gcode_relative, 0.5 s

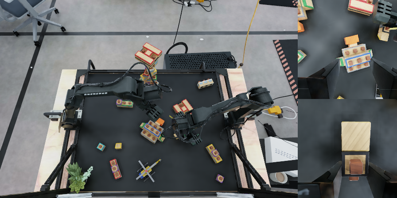R -57 -176 32, -6 12 -99, 87 49 1, 31. L 11 15 222, 5 -32 -95, -73 -66 18, 45. Camera -295 17 1010, 41 0 -91, 0 -100 0

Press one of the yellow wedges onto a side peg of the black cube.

T1 G91 G1 X0.2 Y-0.3 Z-7.0 A0.0 B0.0 C0.0 S0.0
T2 G91 G1 X0.0 Y0.0 Z0.0 A0.0 B0.0 C0.0 S45.3
